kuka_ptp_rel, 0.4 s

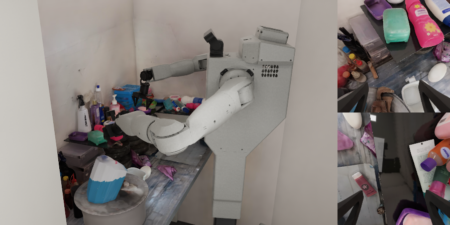R joints -72 -78 82 100 -16 -39 63, 560 -435 374, 17 14 -98, 92 -37 11, 88. L joints 74 57 -89 -110 82 32 -8, 617 89 392, 52 -55 -66, -73 -69 0, 71. Torso joints -63. Base. Camera 157 1581 1077, 10 -93 -34, -99 -11 0

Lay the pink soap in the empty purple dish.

R: PTP_REL {A1 1.45, A2 -3.16, A3 -0.51, A4 -2.49, A5 -4.88, A6 -0.61, A7 -3.81}
R: GRIP(89.1)
L: GRIP(71.9)
SET_base({forward 0.0, left 0.0, turn_left -0.04})
